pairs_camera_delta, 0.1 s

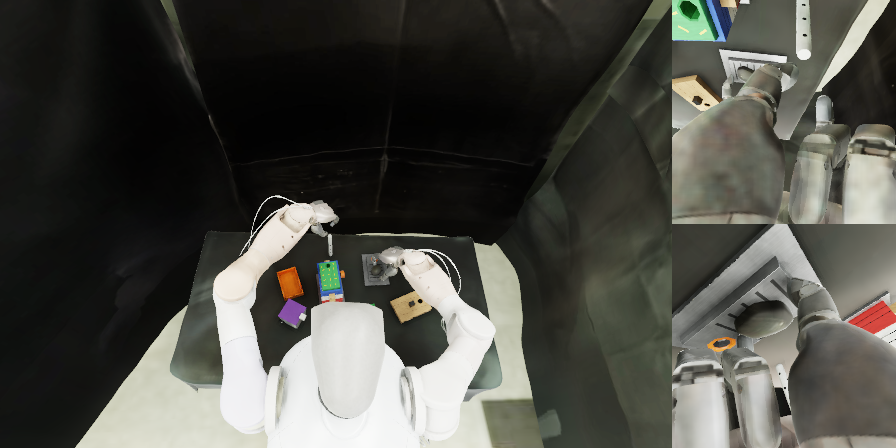R 182 196 1462, -24 60 76, 28 79 -54, 57, tips -53 -64 201, -50 -133 201, -22 -78 97, -3 -80 91, 16 -85 80. L -30 17 1363, 9 44 89, 58 -75 32, 31, tips -45 76 196, -42 116 196, -25 78 97, -3 80 93, 15 86 83. Camera 1352, -1 -56 -83

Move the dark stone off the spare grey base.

R: position x=-1 y=+0 z=+1 rotation rx=+0.0 ry=-0.1 rz=+0.0 grip=-13 thumb thumb_x=+2 thumb_y=-4 thumb_z=+0 index index_x=+2 index_y=+6 index_z=+0 | L: position x=+0 y=+0 z=+0 rotation rx=+0.0 ry=+0.1 rz=-0.1 grip=+2 thumb thumb_x=+0 thumb_y=+0 thumb_z=+0 index index_x=+0 index_y=-1 index_z=+0
